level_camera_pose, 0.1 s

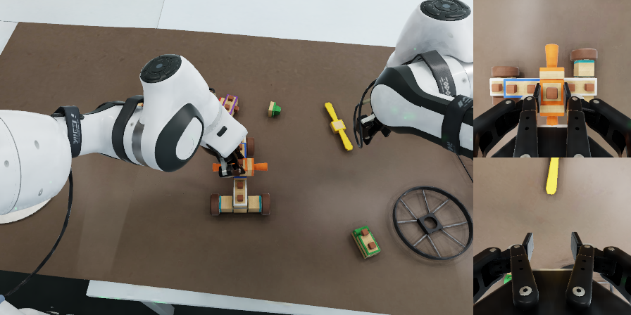R 312 718 463, 0 100 -1, 92 0 39, 49. L 1 752 408, 35 94 1, 0 1 -100, 31. Camera 859, -1 87 49, 100 1 0
R578679366500600499592500539049 L500688352535594501500501400031

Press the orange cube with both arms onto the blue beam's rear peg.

L500691352534594501500501400000
